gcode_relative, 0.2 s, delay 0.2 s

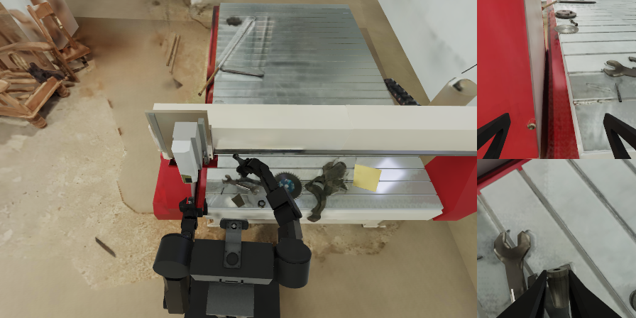R 583 3 69, 32 47 -83, 84 -54 2, 22. L 372 226 79, 94 -1 -35, -1 -100 0, 99. Camera -187 -18 1351, 55 2 -83, 5 -100 1

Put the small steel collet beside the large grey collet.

T1 G91 G1 X21.3 Y-9.9 Z-4.3 A-0.2 B0.4 C-8.2 S0.0
